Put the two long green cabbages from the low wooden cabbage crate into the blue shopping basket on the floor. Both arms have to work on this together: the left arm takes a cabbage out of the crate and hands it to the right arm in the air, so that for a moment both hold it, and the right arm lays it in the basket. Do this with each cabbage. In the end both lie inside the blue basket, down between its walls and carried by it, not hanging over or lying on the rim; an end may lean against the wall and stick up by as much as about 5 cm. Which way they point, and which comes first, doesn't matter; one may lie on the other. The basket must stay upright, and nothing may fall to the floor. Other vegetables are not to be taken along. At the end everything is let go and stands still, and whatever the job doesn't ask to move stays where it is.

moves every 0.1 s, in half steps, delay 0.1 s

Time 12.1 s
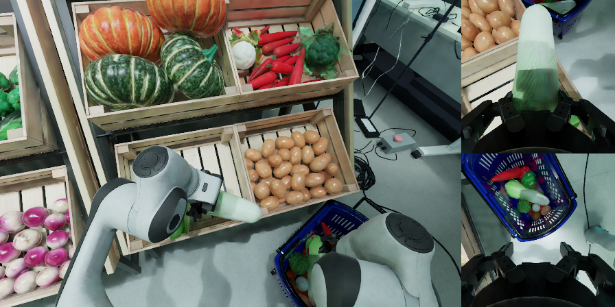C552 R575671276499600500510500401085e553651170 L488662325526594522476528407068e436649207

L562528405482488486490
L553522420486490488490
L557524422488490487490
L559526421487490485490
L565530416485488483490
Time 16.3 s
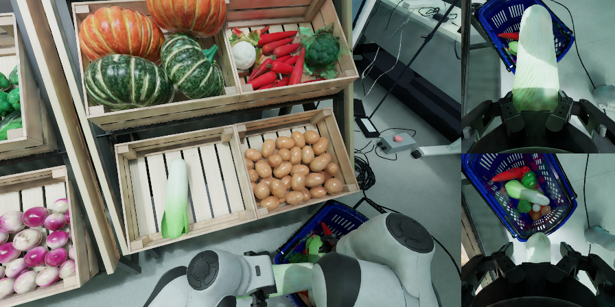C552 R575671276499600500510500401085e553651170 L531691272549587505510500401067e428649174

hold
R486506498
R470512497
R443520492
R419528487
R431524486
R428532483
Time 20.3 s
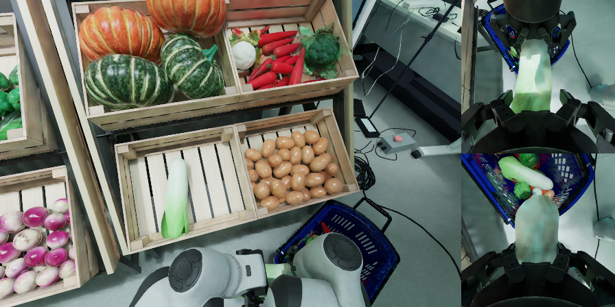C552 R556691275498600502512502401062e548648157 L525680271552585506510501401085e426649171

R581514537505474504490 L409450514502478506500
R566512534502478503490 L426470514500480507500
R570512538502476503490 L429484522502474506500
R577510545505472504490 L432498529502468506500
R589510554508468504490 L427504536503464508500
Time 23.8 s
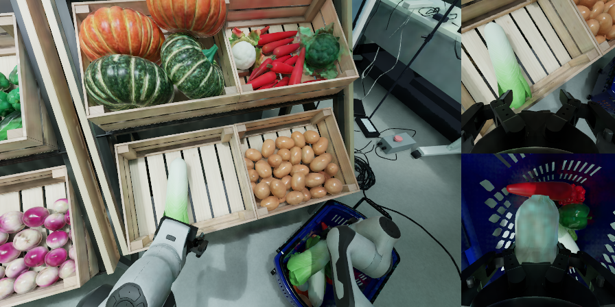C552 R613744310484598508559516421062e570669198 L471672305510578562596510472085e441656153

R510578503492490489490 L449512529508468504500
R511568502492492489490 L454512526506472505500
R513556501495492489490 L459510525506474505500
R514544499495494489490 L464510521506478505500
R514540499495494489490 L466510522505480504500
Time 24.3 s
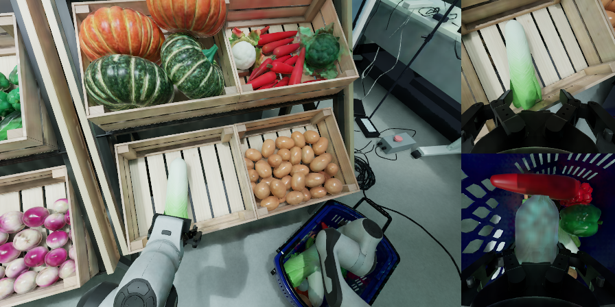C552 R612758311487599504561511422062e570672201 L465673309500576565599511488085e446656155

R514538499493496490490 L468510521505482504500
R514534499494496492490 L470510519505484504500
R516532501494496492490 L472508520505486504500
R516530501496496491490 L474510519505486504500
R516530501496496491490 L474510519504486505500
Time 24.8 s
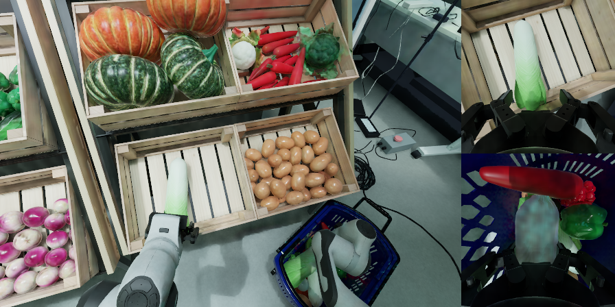C552 R611763311489599503562509422062e569673202 L462673311496575566599510495085e448656155

R516528501496496491490 L475510520504486505500
R516528501494496492490 L475510520504486505500
R516522501494498492490 L478508518504488505500
R516518501495498494490 L482506516504492505500
R517512503497498492490 L483506515504494505500
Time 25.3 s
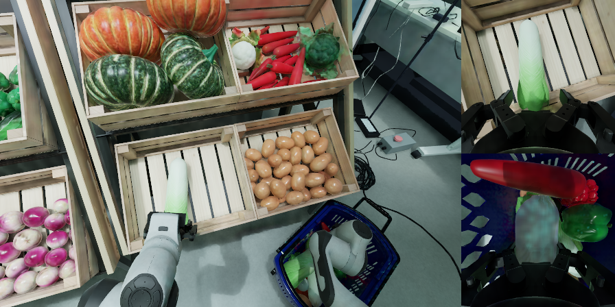C552 R611767311490599502562508422062e569674203 L460673312492575566599510500085e449656156

R518510502497496492490 L485506513504494505500
R518510502497496492490 L485506513504494505500
R518512502497496492490 L485506513502494503500
R517512500497496492490 L485506513502494503500
R517512500495496494490 L485506513502494503500
R517512500495496494490 L485506513502494503500
R517510500495496494490 L485506513502494503500
R517510500495496494490 L488506511502494503500
R517510500495496494490 L493506507
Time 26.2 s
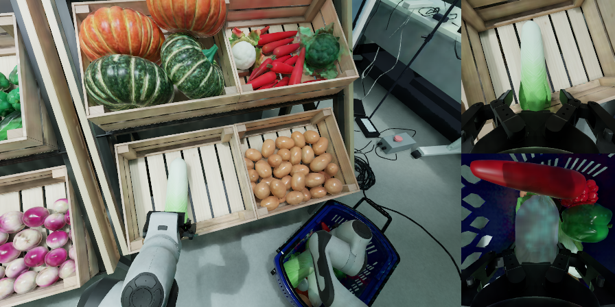C552 R611767311490599502562508422062e569674203 L459673313491574566599511501085e449656157

R517510500495496494490 L497504502
R517510500495496494490
R516510501496498495490
R512510503
R510508503
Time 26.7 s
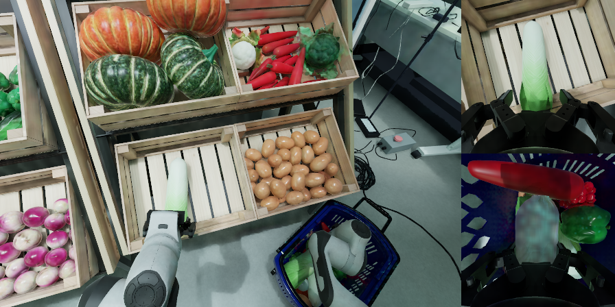C552 R612767311492600501563506423062e569674203 L458674314490574567599512503085e450656157

R510506503
R508506504
R508506504
R508506504
R507506503
R507506503
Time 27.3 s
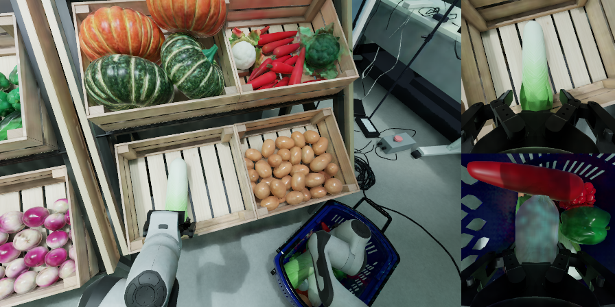C552 R612767311492600501563506423062e569674204 L458674314489574567599512503085e450656157

R507506503
R506506501
R506506501
R504506502
R504506502
R504506502499500498523 L497508517
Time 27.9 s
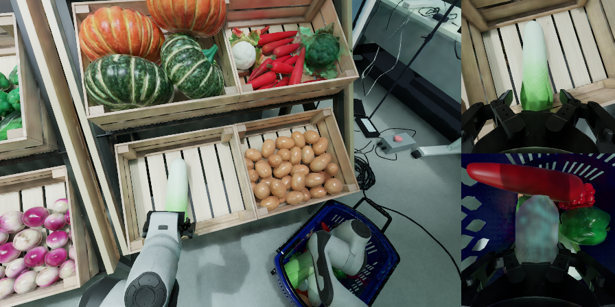C552 R612768311492600501563506423062e569674204 L458674313489574567599512503085e450656157

R504506502499500498523 L493516532
R504506502499500498523 L488530555
R504504502499500498517 L486542577499498498500
R502500503500500500509 L489538570
R502482503 L492546575
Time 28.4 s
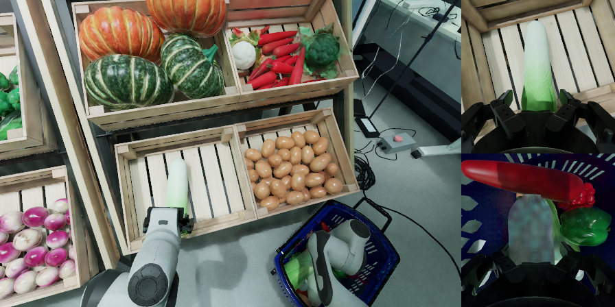C552 R613769310493600500563505423085e569675204 L456678319487573567599513504085e450655161

R504464502502500503500 L495550575
R504464502 L499536560
R502440496505500506500 L499538557
R500420490504500509500 L501538556
R498426487503500510500 L503528545
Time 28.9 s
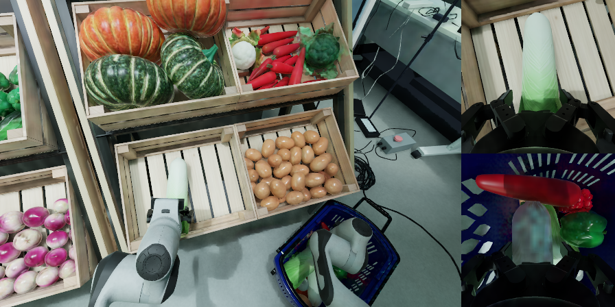C552 R614765312494600502563506423085e570674204 L454687329487573567599513505085e450652170

R495412484505500514500 L502524540
R493404483506498515500 L503522538
R491396484506498518500 L501520536
R488416484505496516500 L504514529
R487414482506496515500 L503512528
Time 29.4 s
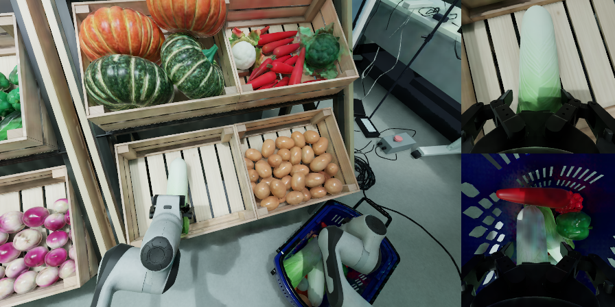C552 R616751312492600505561509422085e570672201 L453692334487573567599513505085e449650176

R484410482507494517500 L503510528
R483400480507494517500 L503510528
R482416481506494515500 L503508525
R479412478507492513500 L501506522499500496460
R474410474507492513500 L503502518499500496460
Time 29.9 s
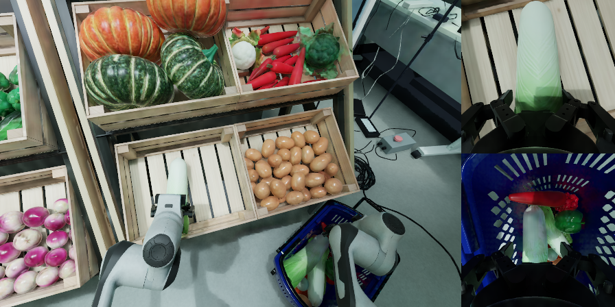C552 R617736311489599508560514421085e570669198 L453694336487573567599513505083e448650178

R471400469505492511500 L503498518500500497460
R472418471505492511500 L503498515499502498460
R465416466504496509500 L501502514499502498460
R458416459501500509500 L502504513499502498460
R449412453500504507500 L502504513499502498460
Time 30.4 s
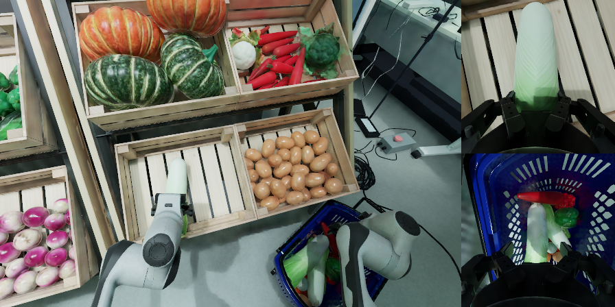C552 R615723308488599511561516422085e569665194 L453694336488573567599512505063e448650178

R455428458499504506500 L502504513
R449428453498508504500 L502504513
R441432446495514504500 L502504513
R435428438493518500500 L502504513
R445444444493512500500 L502502513
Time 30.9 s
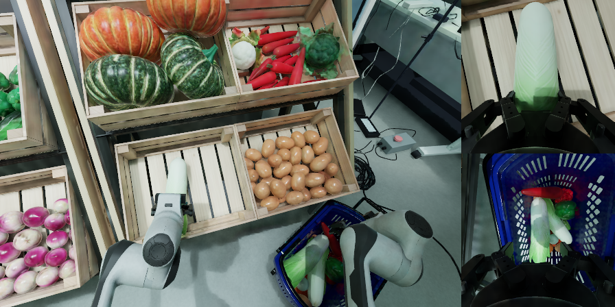C552 R609709304489599512556517419085e566661188 L453694336488573567599512505063e448650178

R439444440493514500500 L501504512
R437444437492518499500 L501504509
R434440432489522498500 L500506507
R424432426489526498500 L502486503496506498490
R418424421489528498500 L503468500494514499490
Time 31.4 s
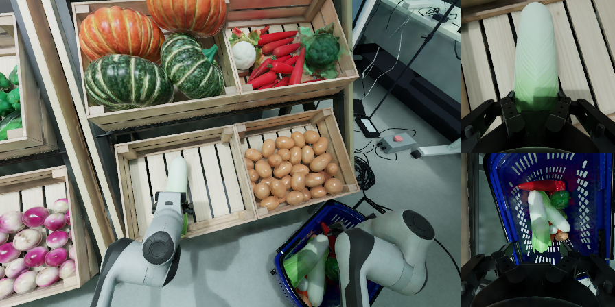C552 R600698298492599510545513412085e561657182 L453693338488573567599512504063e447650180

R423430425490526497500 L509440496493524500490
R431440429490522497500 L517416485492532499490
R445456438492518499500 L523412481492532499490
R453466445492514499500 L538410467492534499490
R458472449492512499500 L553416457490538497490
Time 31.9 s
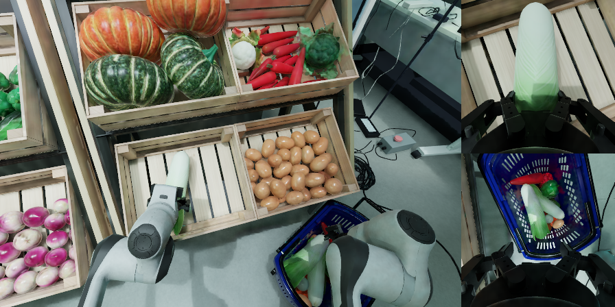C552 R590686290496600508531508405085e557653176 L453684338495574567599514492063e444649180

R460474452492512499500 L561418448490540497490
R459472453493512500500 L569422438489542498490
R460470455493510500500 L571424431490542500490
R461470457493508500500 L575428426492542499490
R465470459494508499500 L579440418492542499490
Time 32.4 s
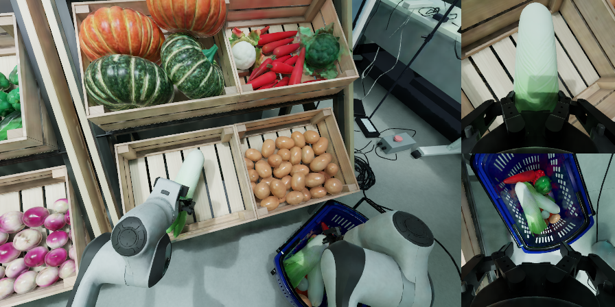C552 R585682286498600505522506403085e555652173 L463672332509577563594514470063e441649178

R466470463494508499500 L582454411489544498490
R467470465494506499500 L577464412489542498490
R470472465494506499500 L578478409490542500490
R471474467494506499500 L578488409492542499490
R472476468494504499500 L578496407492542499490
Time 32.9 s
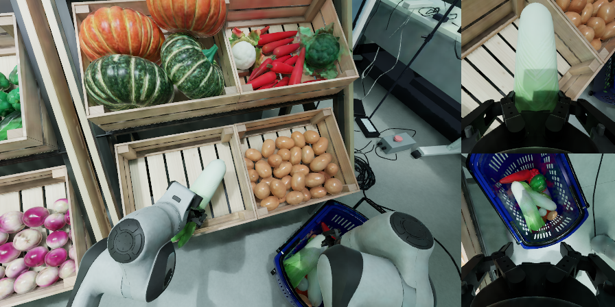C552 R581678283499600504516504401085e554651172 L476667322520581555585513449063e439649175

R473476470494504499500 L577506405490542497490
R473478470494504499500 L575514402492542499490
R475478469494502499500 L571520400492542499490
R477482472 L552514415493532497490
R478482474496500501500 L551516414493532497490
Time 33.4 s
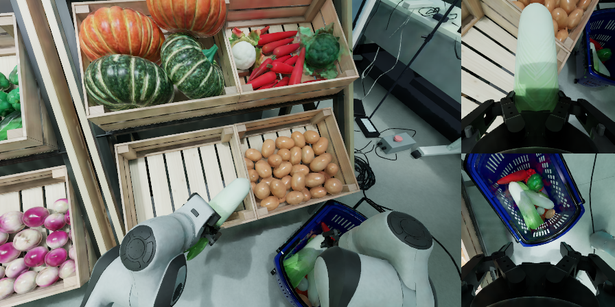C552 R579675281500600503513503401085e554651171 L489670311530584546572512431063e437649172

R478484474496502501500 L554518411493534497490
R477482472 L563522403490538497490
R478484474 L551516414493532497490
R478484474 L552516415493532497490
R480484472494500499500 L556518413492534496490
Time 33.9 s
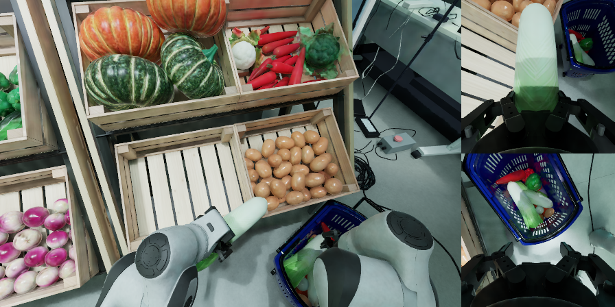C552 R578674280500600502511502401085e553651171 L499676302535586537559510420063e435650170

R480484472 L565522406492538496490
R480486472 L552516418494532495490
R481488477 L553516417494532495490
R484490477 L558516416494534495490
R484490477 L564520411494536495490
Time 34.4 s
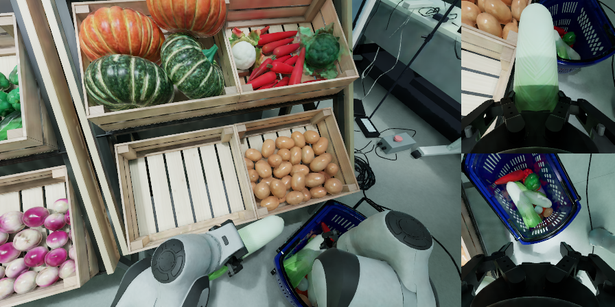C552 R577673279500600502510502400085e553651171 L510681293540587527545508411063e434650169

R486490478 L573522410493538493490
R486490478 L573522413493538493490
R487492482 L556514430493532493490
R490494483 L549512438493528493490
R491494484 L543508444493526493490
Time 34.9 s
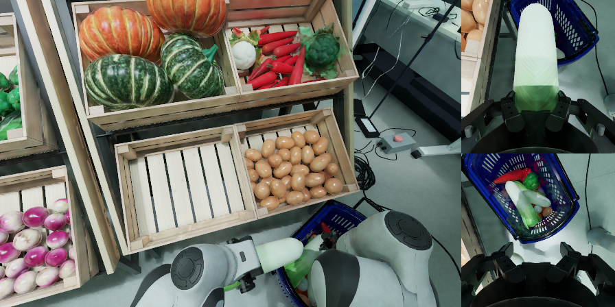C552 R576672278500600501510501401085e553651171 L521687283544588518528505404063e433650169

R491496484 L537504449495522494490
R491496484 L535500450495522494490
R492496486 L532498452495520494490
R492496486 L529496454495518494490
R492496486 L527496456495516494490
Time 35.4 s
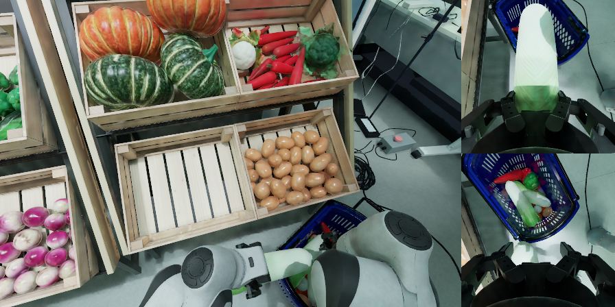C552 R576672278500600501510501401085e553651171 L526690279546588512520503402063e433649171

R492496486 L526494457495516494490
R491496484 L524494458494516492490
R492496489 L524492458494516492490
R496496491 L522492459495516494490
R497498492 L519490462495514494490
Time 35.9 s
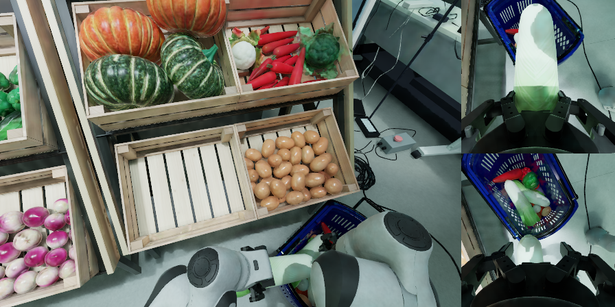C552 R575672277500600500510500401085e553651171 L530692277547588509515502401063e433649172

R498500494 L514488465495512494490
R498500494 L511486467495510494490
R498500494 L509484469497508492490
R498500494 L509484469497508492490
R499500496 L509484469497508492490
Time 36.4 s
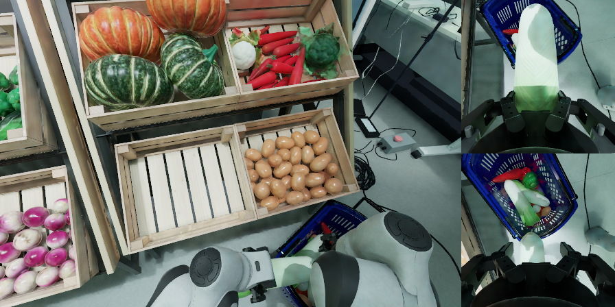C552 R575671277500600500511500401085e553651170 L530693276547588508514502401063e433649173

L509484469497508492490
L509484469498508494490
L504486472498508497490
L501486474498506497490
L501486477498506497490
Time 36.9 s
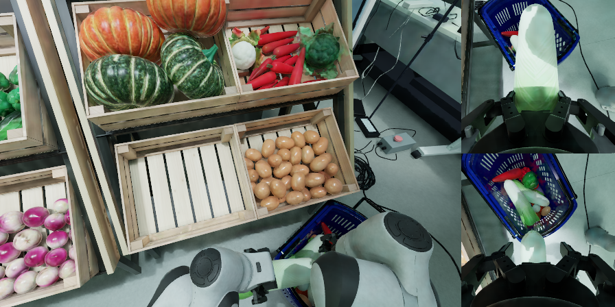C552 R575671277500600500511500401085e553651170 L532692275548587507513501401063e433649173

L501486477498506497490
L501486477498506497490
L501486477498506497490
L501486477498506497490
L499486478
L497488485
L497492492
L498496497
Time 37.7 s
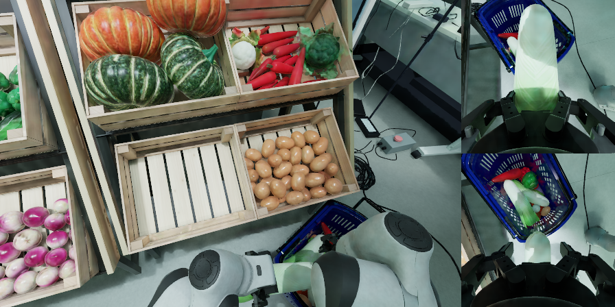C552 R575671277500600500511500401085e553651170 L532691272549587505510500401063e433649172

hold
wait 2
R484504499
R470510497
R444520494
R423526492501502502500
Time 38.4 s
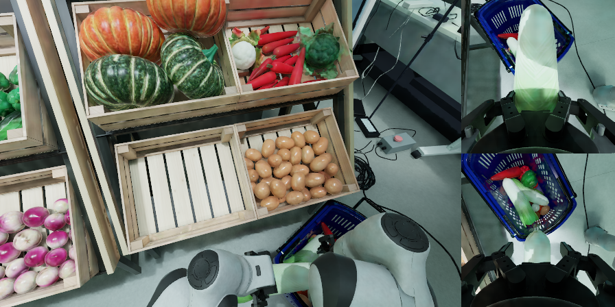C552 R573672276500600499511499401085e552650169 L532691272550587505510500400063e432649171

R436522497
R432530498506502501500
R430540499507502503500
R447534501507502503500
R454544501505502504500
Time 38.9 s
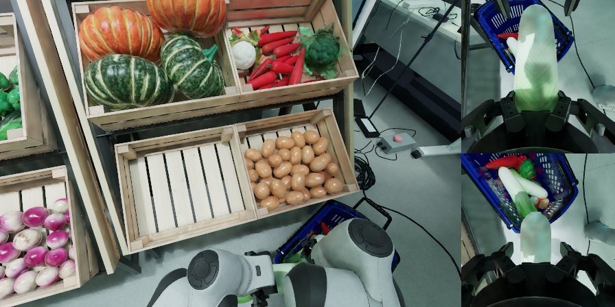C552 R561677274501600498511498401085e549649164 L532691272550587505510500400063e432649171

R462552503505502504500
R472558506505504504500
R475558506506502505500
R480548507506502505500
R483536507506502505500
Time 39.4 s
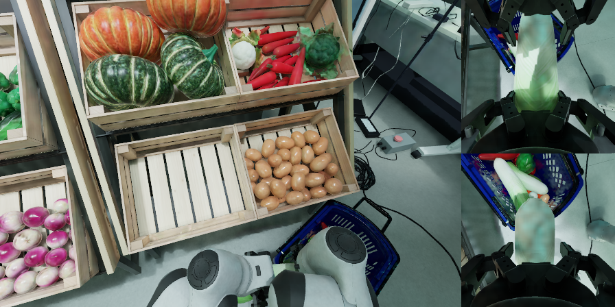C552 R557687273501600497511497401085e548648159 L532691272550587505510500400063e432649171

R483520507506502505460
R484508509506502505460
R485500511506502505460
R484500509506502505460 L499498506
R486502508505502506460 L499496508
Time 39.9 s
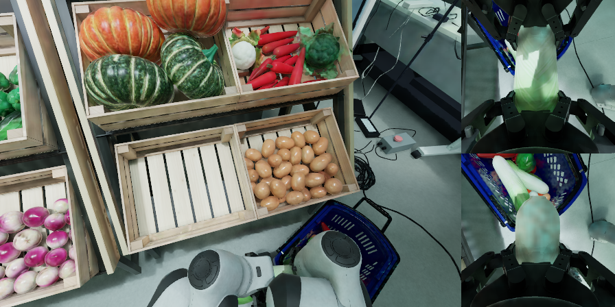C552 R556690273502600498511498401062e547648157 L532691271549587504509499400063e432649171

R486504508505502506460 L499496508
R486504508505502506460 L500496507
R486504508505502506460 L500496507
R486504508505502506490 L500496507
R486504508504502505490 L500496507
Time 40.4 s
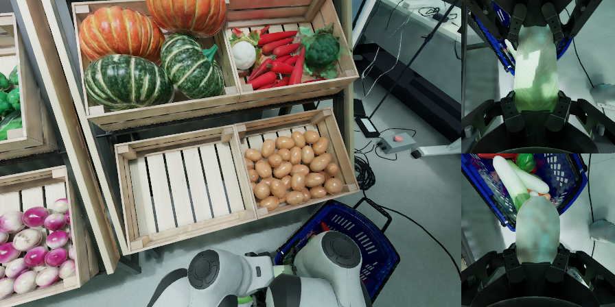C552 R556690273501600498511498401060e547648157 L532691271549587504509499400063e432649171

R487504507504502505490 L501496504
R489502505 L502498503
R489502505 L502498503
R489502505 L502498503
R489502505 L502498503502496499522
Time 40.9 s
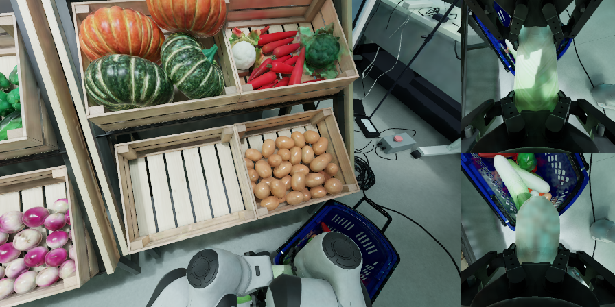C552 R556690273501600499511499401060e547648157 L531691272549587504509500400063e432649171

R491502504 L504498502502496499522
R490502503 L504498502502496499522
R494502502 L504500499500498500515
L491490494498500501506
R502494506 L477478489
